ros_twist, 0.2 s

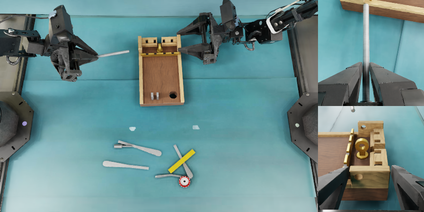R 258 -64 51, -5 99 -14, 100 5 -1, 45. L 191 188 82, 20 -72 -67, -96 -27 1, 7. Camera -134 -1 685, 28 1 -96, 1 -100 0

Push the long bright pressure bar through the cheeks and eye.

right_twist: {linear: {x: 0.000, y: 0.000, z: 0.000}, angular: {x: 0.00, y: 0.00, z: 0.00}}
right_gripper: {position: 0.000}
left_twist: {linear: {x: 0.079, y: 0.009, z: -0.014}, angular: {x: -0.15, y: -0.09, z: -0.33}}
left_gripper: {position: 0.000}
